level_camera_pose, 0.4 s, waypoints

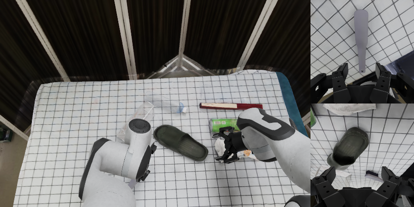R 244 1025 332, -64 77 4, 2 7 -100, 85. L -106 1023 221, -15 96 -25, 84 -1 -54, 53. Camera 1172, -1 88 47, 100 1 0
R561756333436577504502507400085 L473756305485596475584499446053

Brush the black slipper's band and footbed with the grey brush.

done
